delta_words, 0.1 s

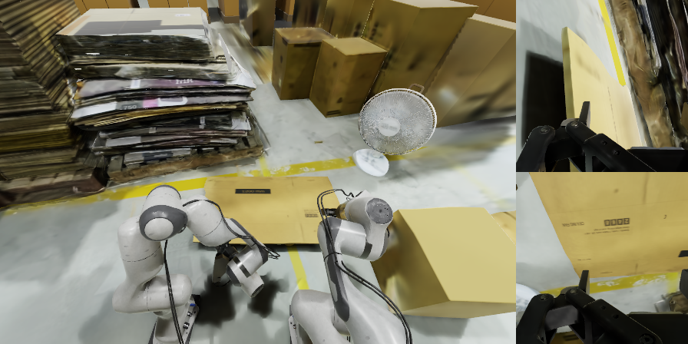R 356 755 440, 6 88 48, -100 1 10, 87. L -185 1004 434, -61 26 74, 16 -88 44, 88. Camera 1152, 2 75 67, 100 -3 0

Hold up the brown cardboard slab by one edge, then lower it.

L right 81 up 3 near 16 tipaway 2 cw 8 tipright 15
